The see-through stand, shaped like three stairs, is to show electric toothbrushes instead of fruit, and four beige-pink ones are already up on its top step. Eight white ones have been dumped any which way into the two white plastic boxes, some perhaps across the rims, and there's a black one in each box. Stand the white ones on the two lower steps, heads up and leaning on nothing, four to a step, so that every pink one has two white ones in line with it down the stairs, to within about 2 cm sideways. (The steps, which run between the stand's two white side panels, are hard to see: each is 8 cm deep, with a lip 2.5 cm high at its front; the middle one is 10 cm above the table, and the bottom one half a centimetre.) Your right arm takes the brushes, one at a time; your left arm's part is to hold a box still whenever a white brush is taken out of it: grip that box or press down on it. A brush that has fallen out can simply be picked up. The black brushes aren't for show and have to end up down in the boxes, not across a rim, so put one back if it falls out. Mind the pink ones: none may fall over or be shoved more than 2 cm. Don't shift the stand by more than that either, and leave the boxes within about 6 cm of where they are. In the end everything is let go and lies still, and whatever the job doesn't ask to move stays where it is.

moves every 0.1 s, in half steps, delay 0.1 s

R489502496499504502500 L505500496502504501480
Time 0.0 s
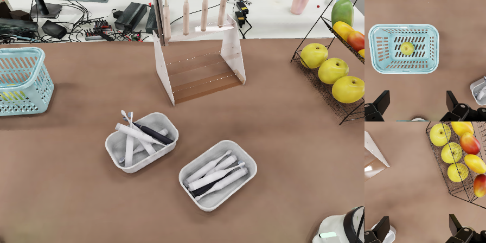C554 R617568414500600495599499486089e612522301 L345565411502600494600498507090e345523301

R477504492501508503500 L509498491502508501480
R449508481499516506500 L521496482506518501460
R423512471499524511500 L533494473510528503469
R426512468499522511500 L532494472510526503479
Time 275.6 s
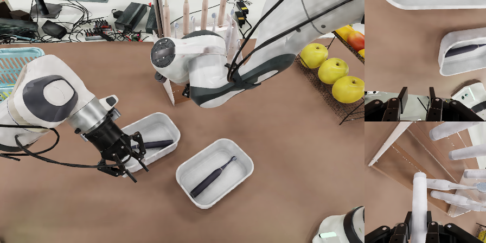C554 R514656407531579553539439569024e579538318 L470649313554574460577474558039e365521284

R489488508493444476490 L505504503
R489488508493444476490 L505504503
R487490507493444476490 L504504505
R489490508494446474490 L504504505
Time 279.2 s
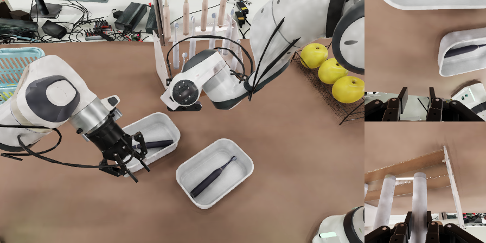C554 R499667424500562579400501499024e575548328 L471649313554574461577474558039e366521284

R486512504
R486508504
R486504504
R486504504
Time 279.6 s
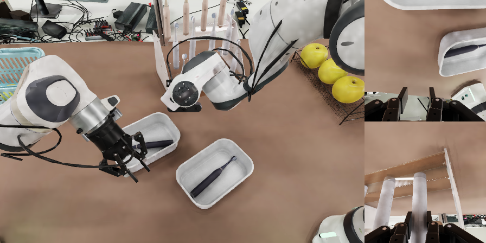C554 R499668424500562579400502498024e574549328 L471649313554574461577474558039e366521284

R486504504
R489504503
R493504501
R496504500
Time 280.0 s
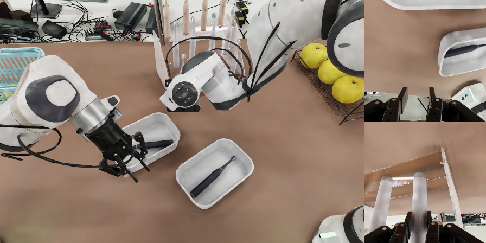C554 R498668425499561579400500498024e574549328 L471649313554574461577474558039e366521284

hold
hold
hold
hold
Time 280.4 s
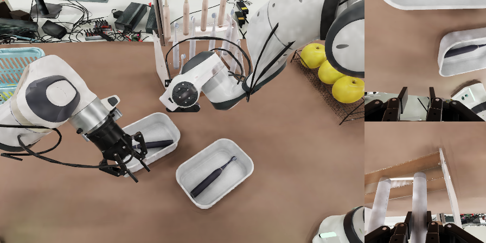C554 R497669425498561579400500498024e573550329 L471649313554574461577474558039e366521284

R500500500
R500504500
R500506500
R501508498503500499490
R500510500
R500510500
R502510501
R502508501
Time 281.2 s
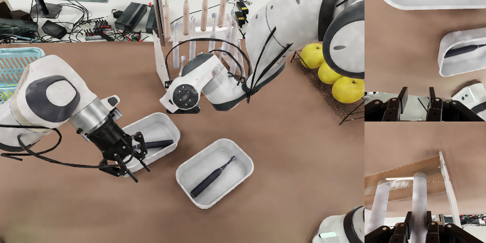C554 R497670424498561579400500497024e573550329 L471649313554574461577474558039e366521284

R500500500500500500490
hold
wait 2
R500500500500500500530
R500500500500500500530
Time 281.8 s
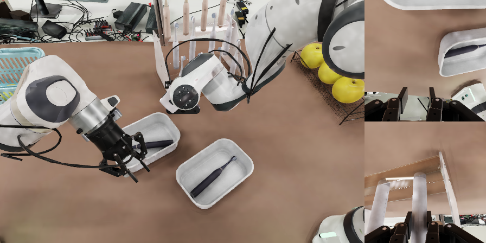C554 R497670424497561579400500497024e573550329 L471649313554574461577474558039e366521284

R500500500500500500530
R500500500500500500522
R501502498500500500513
hold
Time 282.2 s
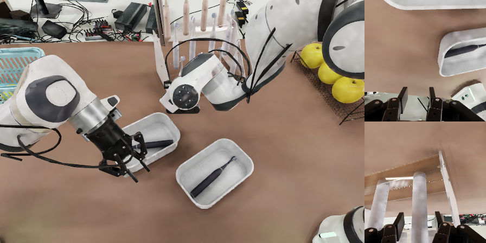C554 R497670425497561579400499497052e573550329 L471649313554574461577474558039e366521284

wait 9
R501496494
R501494489
R501486473
R504480461
R511464440
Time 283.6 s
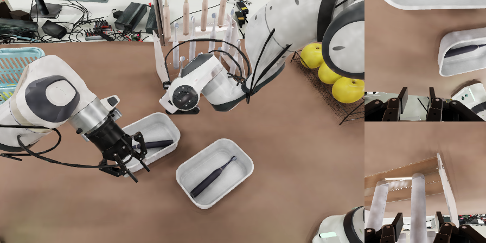C554 R496671424497561579400499497054e573550328 L471649313554574461577474558039e366521284

R521450422
R535432405
R548418394502504497500
R557414394503506495500
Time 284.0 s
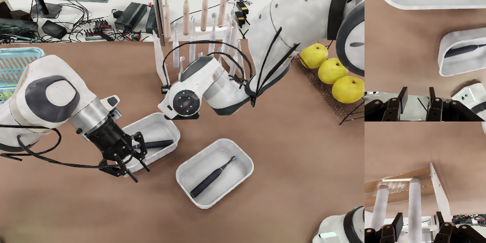C554 R495667414494562578400498494054e574545324 L471649313554574461577474558039e366521284

R564414398503506495500
R562428418505506496500
R558442436505506496500
R547462460503508495500
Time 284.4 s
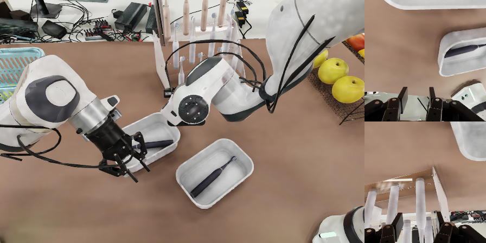C554 R498658402494562578400498494054e579536315 L471649313554574461577474558039e366521284

R539474476502508497500
R528482486502506497500
R524486490502506497500
R521486491502506497500
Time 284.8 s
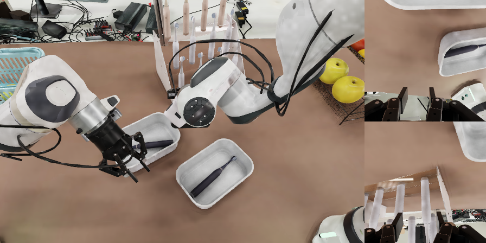C554 R501656399494562578400498494054e581532311 L471649313554574461577474558039e366521284

R520486493502506497500
R516484493
R510488494
R505492496
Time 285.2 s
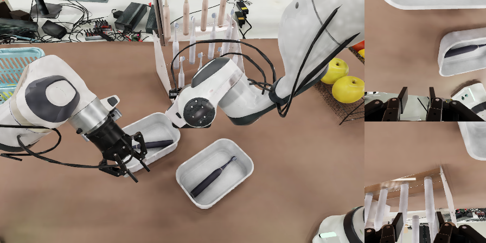C554 R503654398497561579400498497054e581532310 L471649313554574461577474558039e366521284

R501496498
hold
hold
R499504502
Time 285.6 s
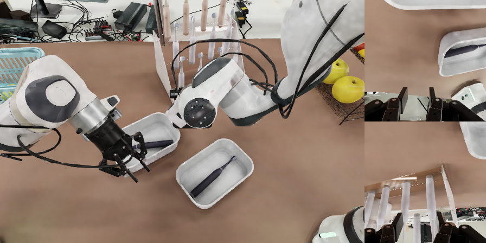C554 R504653397498561579400499497054e582531309 L471649313554574461577474558039e366521284

R499504502
R497504501
R497504501
R499504502
R499504502
R499504502
R497504501
R497504501
R497504501
R497502501
R496502503
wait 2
R496500503
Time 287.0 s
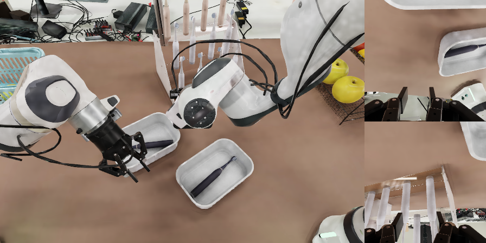C554 R504654397498561579400500497054e582531309 L471649313554574461577474558039e366521284

R496500503
R496500503
R496500503
hold
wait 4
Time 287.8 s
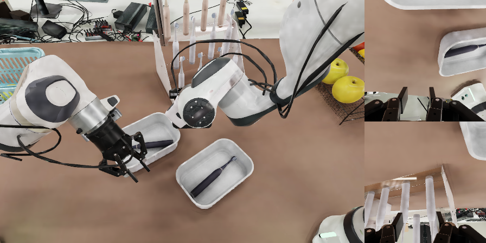C554 R504654397498561579400500497054e582531309 L471649313554574461577474558039e366521284

hold
hold
hold
hold
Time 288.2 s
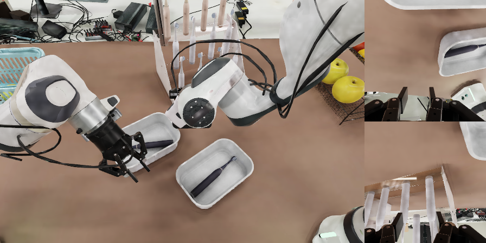C554 R504654397498561579400500497054e582531309 L471649313554574461577474558039e366521284

done
